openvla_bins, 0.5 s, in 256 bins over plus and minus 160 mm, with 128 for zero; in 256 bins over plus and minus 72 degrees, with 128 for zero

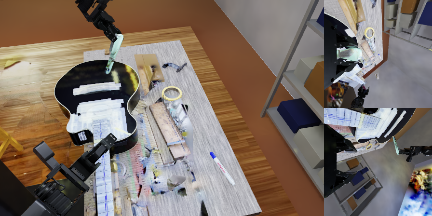R -162 98 753, 52 -61 59, 50 -34 -80, 58. L -190 -292 1044, 60 79 -8, -39 20 -90, 42. Camera 855, 0 -68 -74

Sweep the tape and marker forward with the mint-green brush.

127 108 132 120 132 99 138 154 174 86 100 130 144 0
